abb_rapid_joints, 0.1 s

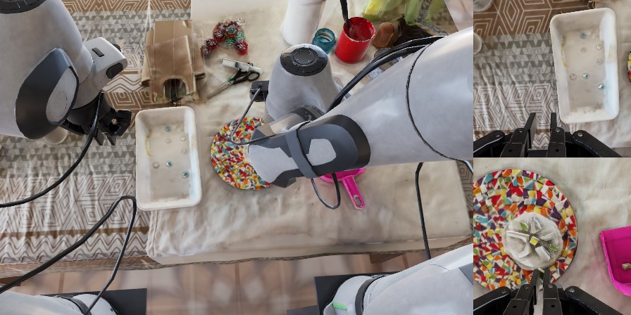R joints 21 -5 5 -160 0 156 24, 347 -131 83, 2 -1 -100, 2 -100 1, 8. L joints -14 -29 1 -159 1 130 -12, 346 221 206, 0 1 -100, -5 -100 -1, 21. Camera -3 -2 863, 41 -5 -91, -6 -100 2
T_ROB_R: MoveAbsJ [21.5,-4.5,4.6,-159.7,0.1,155.7,24.2], vmax, fine, tool0;
T_ROB_R: g_MoveTo 8.5;
T_ROB_L: MoveAbsJ [-14.1,-28.7,1.0,-158.7,1.1,129.7,-11.6], vmax, fine, tool0;
T_ROB_L: g_MoveTo 20.8;

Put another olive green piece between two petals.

T_ROB_R: MoveAbsJ [22.1,0.2,5.4,-157.3,1.2,157.5,28.8], vmax, fine, tool0;
T_ROB_R: g_MoveTo 0.0;
T_ROB_L: g_MoveTo 21.4;
